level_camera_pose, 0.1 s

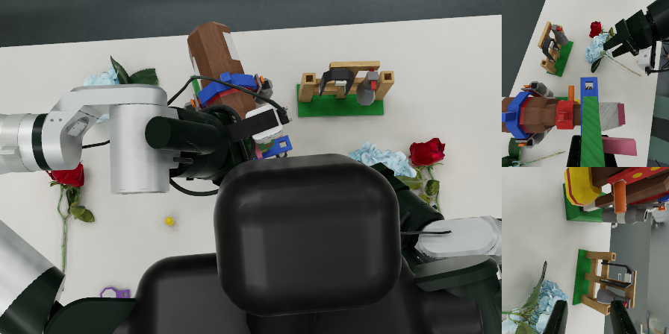R 209 960 195, -42 64 65, -12 -75 65, 40. L -13 761 197, 48 86 17, 32 0 -95, 10. Camera 1192, 0 98 22, 100 0 0
R552740299458564565488425565040 L497690299548586517532500405010

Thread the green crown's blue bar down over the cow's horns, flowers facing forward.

R559749289467580551501447585040 L497691299548586516532500405000
